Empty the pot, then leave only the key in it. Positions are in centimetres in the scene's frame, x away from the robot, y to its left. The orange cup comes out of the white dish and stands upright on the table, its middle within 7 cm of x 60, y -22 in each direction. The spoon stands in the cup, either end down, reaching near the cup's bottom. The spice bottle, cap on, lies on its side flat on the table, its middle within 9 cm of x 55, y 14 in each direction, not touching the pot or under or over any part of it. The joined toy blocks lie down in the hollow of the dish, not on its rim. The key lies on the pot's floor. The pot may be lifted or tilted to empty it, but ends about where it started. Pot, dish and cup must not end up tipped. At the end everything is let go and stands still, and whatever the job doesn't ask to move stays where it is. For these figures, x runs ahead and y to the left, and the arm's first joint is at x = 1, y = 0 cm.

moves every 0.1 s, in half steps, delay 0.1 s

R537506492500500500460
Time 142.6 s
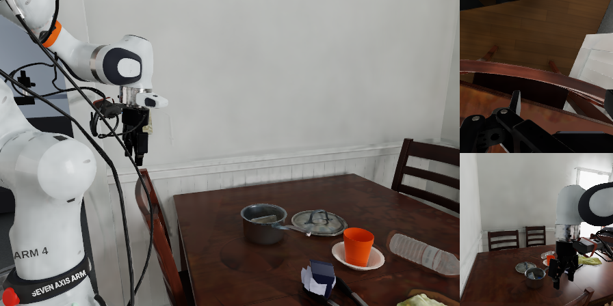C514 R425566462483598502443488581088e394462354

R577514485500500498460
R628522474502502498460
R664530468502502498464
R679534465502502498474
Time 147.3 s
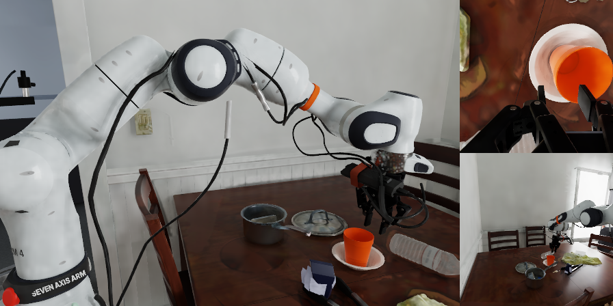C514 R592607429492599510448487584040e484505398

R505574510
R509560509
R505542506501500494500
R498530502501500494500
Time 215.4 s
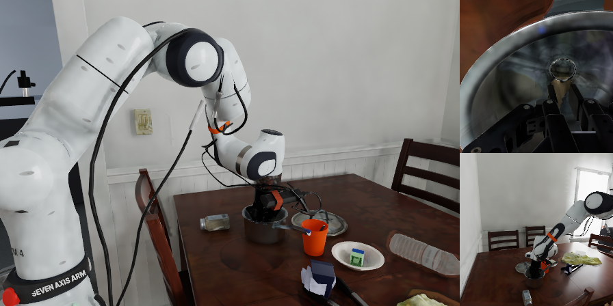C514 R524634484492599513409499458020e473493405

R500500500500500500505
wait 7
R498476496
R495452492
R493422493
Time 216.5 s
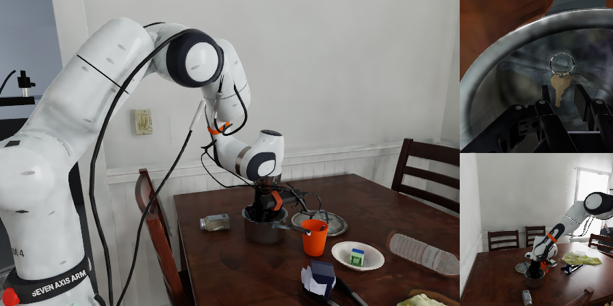C514 R524634484493599514409499458032e473492405

R489398491
R483368490498500504540
R479350488498500504540
R479342488498500504540
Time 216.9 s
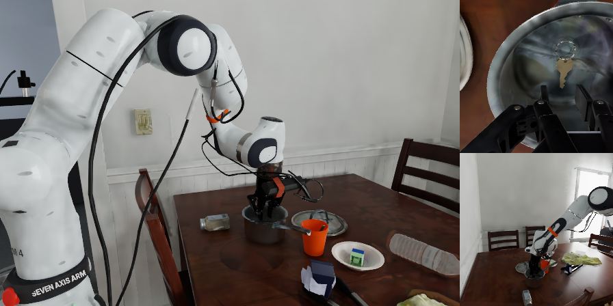C514 R526621485495599514409501459039e469486403

R479342488498498504540
R477370486499498506536
R475398486499496506527
R477440486499496506518
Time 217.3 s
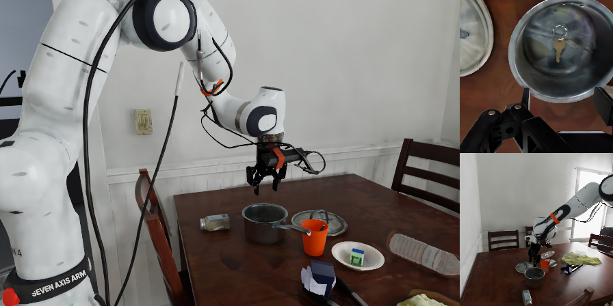C514 R527600485496599514408502460074e461477398

R477470488501496506510
R477490490501496508500
R477496492501496508500
R479496492501496508500
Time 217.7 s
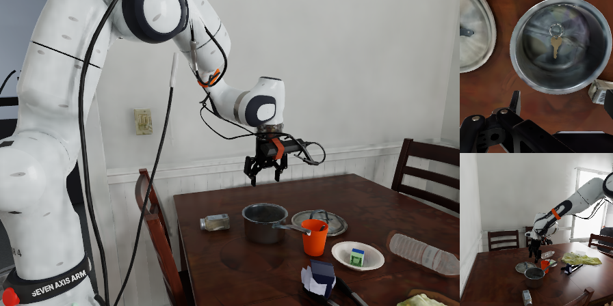C514 R527595485496599513408502460088e458474397

R479494494501494506500
R483492496500496504500
R490492497
R494494497
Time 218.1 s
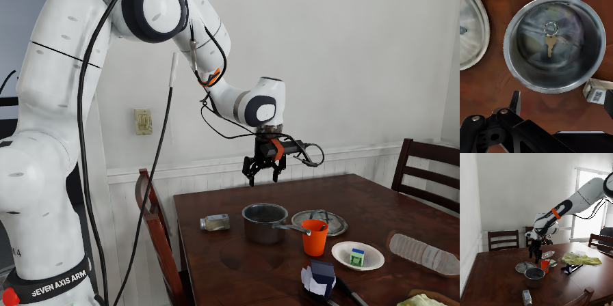C514 R525595484493599513409500459088e458474397

R498496498
R500498498
hold
hold
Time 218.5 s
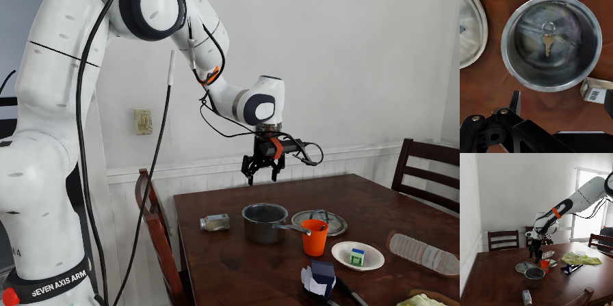C514 R524594484493599513409499458088e457473396

hold
hold
hold
hold
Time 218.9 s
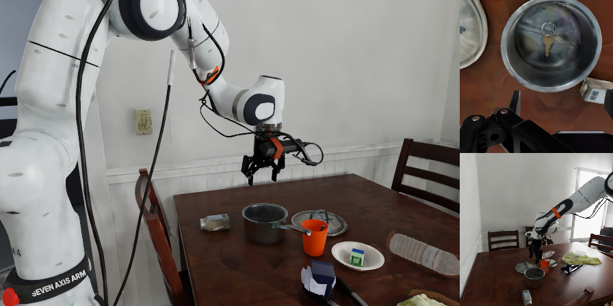C514 R524594484493599513409499458088e457473396

hold
hold
hold
hold
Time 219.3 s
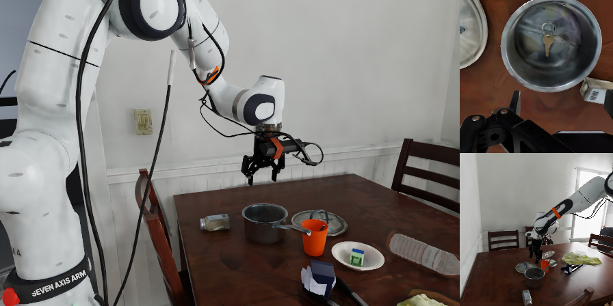C514 R524594484493599513409499458088e457473396

hold
hold
hold
hold
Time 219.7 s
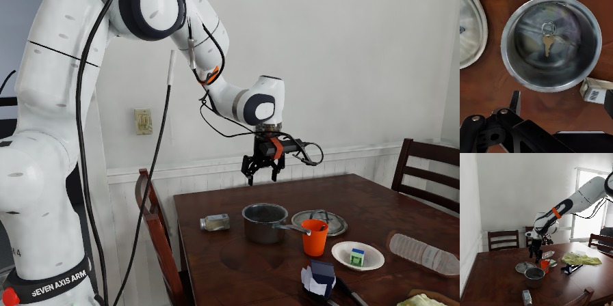C514 R524594484493599513409499458088e457473396

done
